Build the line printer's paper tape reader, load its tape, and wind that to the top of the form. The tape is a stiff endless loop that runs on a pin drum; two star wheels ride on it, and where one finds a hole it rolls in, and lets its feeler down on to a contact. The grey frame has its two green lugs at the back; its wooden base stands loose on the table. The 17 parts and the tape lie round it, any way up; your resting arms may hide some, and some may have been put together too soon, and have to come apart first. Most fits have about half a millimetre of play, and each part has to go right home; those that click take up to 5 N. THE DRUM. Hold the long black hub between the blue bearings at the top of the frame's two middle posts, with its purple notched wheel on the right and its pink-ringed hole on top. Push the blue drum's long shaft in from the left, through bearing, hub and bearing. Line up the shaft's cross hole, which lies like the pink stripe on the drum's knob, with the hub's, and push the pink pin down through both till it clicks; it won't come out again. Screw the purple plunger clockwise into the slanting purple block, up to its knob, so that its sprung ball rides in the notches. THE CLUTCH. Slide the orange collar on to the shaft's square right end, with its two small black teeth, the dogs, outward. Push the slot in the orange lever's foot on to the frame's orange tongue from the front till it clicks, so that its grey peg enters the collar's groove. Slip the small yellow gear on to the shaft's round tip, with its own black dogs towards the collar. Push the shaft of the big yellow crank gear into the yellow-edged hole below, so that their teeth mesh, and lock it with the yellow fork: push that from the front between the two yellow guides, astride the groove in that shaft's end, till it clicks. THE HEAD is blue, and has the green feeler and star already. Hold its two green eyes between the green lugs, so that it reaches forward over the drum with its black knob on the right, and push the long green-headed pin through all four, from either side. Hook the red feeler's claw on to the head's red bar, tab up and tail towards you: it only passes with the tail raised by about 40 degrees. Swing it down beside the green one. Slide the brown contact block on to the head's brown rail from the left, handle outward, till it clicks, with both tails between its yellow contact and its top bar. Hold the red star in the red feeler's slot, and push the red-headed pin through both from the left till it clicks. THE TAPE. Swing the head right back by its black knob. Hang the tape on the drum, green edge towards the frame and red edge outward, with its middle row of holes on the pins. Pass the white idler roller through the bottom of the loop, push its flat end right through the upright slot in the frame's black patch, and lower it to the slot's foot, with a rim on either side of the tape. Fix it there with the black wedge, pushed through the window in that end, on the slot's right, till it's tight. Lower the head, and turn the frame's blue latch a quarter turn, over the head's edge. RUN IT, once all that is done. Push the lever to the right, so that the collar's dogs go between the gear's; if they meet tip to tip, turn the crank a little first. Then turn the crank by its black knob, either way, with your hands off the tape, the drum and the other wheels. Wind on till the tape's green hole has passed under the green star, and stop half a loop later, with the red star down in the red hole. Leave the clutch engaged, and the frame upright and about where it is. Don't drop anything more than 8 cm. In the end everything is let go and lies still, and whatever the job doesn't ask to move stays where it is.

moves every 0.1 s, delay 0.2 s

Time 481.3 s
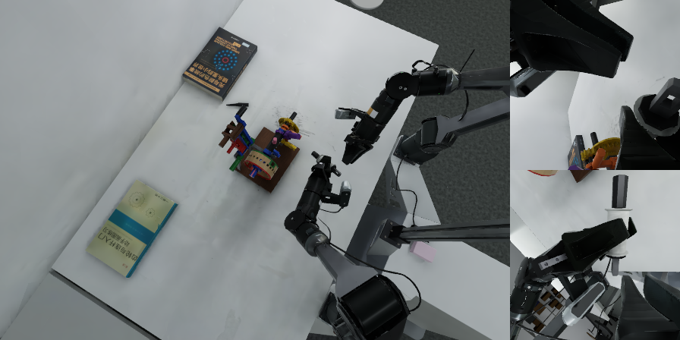C575 R564677300467572439577558527016 L557688305545529584511592462023

L502503501
L501503500
L501503500
L501502500
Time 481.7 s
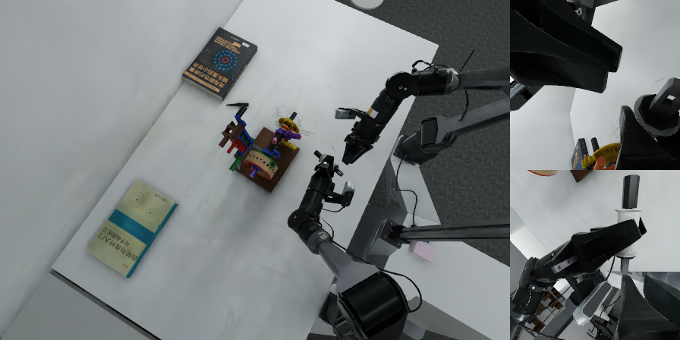C575 R564677300467572439577558527016 L557689306545529584510592463023

hold
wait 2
R497506494
R495510490500499500500
R494510491
